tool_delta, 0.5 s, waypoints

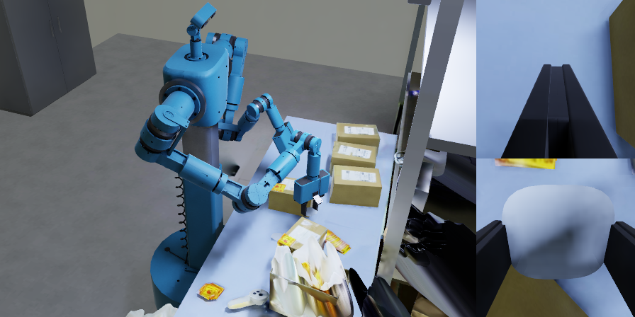R 279 1240 1460, 1 100 -2, -84 0 -54, 50. L 248 1196 1738, 44 88 -20, -33 -5 -94, 0. Base. Camera 1330, 0 56 83, 100 0 0

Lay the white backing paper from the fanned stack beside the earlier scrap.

R429643524501500476497 L500500500
